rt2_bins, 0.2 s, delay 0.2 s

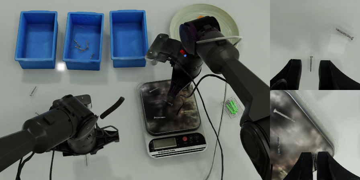R 381 -160 71, 1 0 -100, 86 -50 1, 4. L 222 74 41, -1 0 -100, 13 -99 -1, 19. Camera -1 -2 856, 42 -5 -91, -3 -100 4

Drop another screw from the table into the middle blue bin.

0 132 138 135 131 121 129 255 128 127 123 128 127 127 205
